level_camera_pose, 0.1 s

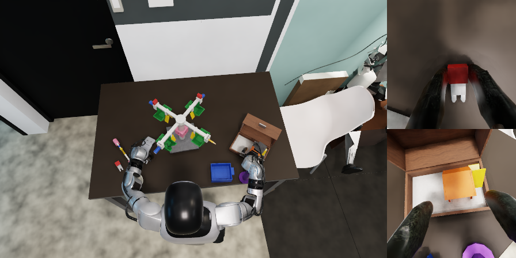R 309 1104 427, 36 74 57, 85 0 -53, 70. L -231 1184 444, 14 96 26, 90 -2 -43, 24. Camera 1198, 1 89 45, 100 -1 0
R577776357536574557585500447070 L442796361514596526590498457024

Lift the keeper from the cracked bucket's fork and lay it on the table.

R577776357536574557585500447071 L441796362514595527591499458000
